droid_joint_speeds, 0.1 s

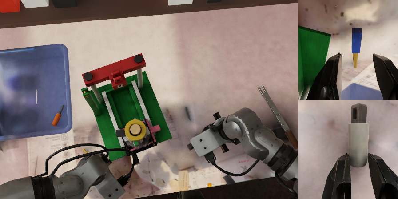R joints -48 -72 47 -20 3 16 68, 240 -147 16, 3 28 -96, 90 41 14, 22. L joints -111 82 -115 -54 9 27 -66, 192 151 38, 15 10 -98, -56 83 0, 38. Camera 107 22 899, 27 -3 -96, -9 -100 0

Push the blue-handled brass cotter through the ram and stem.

[0.00, 0.00, 0.00, 0.00, 0.00, 0.00, 0.00, 1.00, 0.07, -0.05, -0.04, 0.00, 0.06, 0.08, 0.05, 0.52]
